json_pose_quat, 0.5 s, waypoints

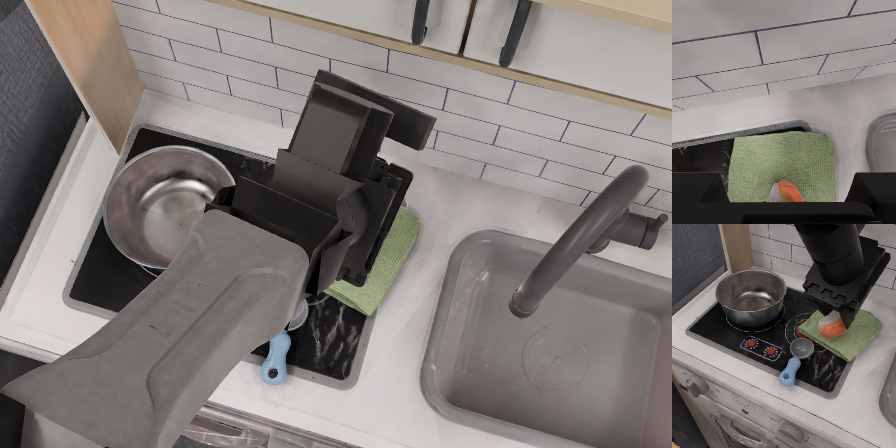R 417 -69 104, 51 -11 -85, -18 -98 2, 29. Camera 177 -136 812, 34 10 -93, 28 -96 0
{"arm": {"position": [0.417, -0.069, 0.104], "rotation": [0.033, 0.959, -0.086, 0.268], "gripper": 0.029}}

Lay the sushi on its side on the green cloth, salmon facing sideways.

{"arm": {"position": [0.414, -0.067, 0.095], "rotation": [0.024, 0.962, -0.073, 0.262], "gripper": 0.018}}
